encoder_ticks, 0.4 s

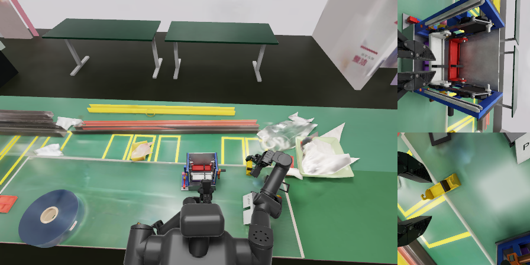R joints -55 -18 -30 -53 110 -89 64, 606 -353 160, 39 13 -91, 47 82 32, 68. L joints -12 10 -51 -122 49 38 80, 438 -27 177, 86 4 -50, 6 -100 2, 23. Camera -105 0 1324, 64 2 -77, 4 -100 1
1419,1845,1712,1450,3296,1033,2774,68,1906,2159,1465,663,2610,2484,2961,23

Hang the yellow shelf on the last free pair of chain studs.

1597,1760,1949,1233,3293,1090,2587,68,1906,2159,1465,663,2610,2484,2961,24
